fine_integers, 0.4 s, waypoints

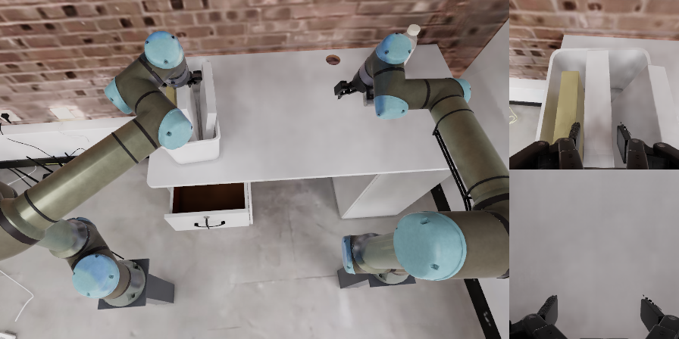R 518 -369 114, 34 1 -94, 0 100 1, 88. L 529 197 207, 50 8 -86, 8 -100 -4, 44. Camera -146 10 914, 45 -3 -89, -7 -100 -1
51795,-36945,11415,-35,27915,81,8760,52918,19669,20686,-29685,-1016,-8070,4354

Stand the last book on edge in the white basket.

51784,-36934,11405,-44,27876,20,8760,52929,19653,22110,-29671,-1011,-7988,4333
